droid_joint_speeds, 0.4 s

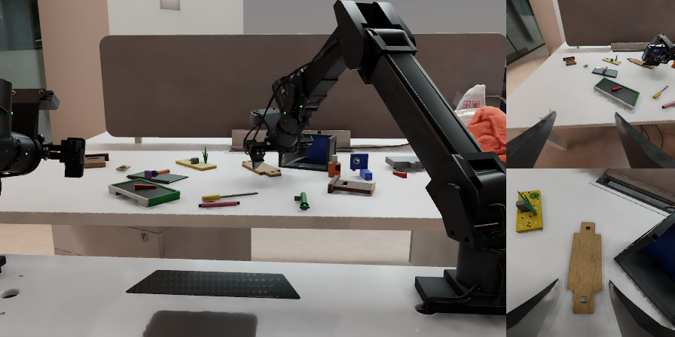R joints 23 141 111 -15 -5 -5, 580 -41 26, 60 34 -72, 50 -87 0, 73. L joints 5 3 0 -12 3 4, 239 304 104, 96 -2 -29, -3 -100 -2, 87. Camera -474 -85 264, 97 8 -23, 8 -100 0

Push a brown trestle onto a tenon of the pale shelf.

[0.00, -0.01, -0.02, 0.02, 0.00, 0.01, 0.15, 0.00, 0.00, 0.00, 0.00, 0.00, 0.00, 0.00]
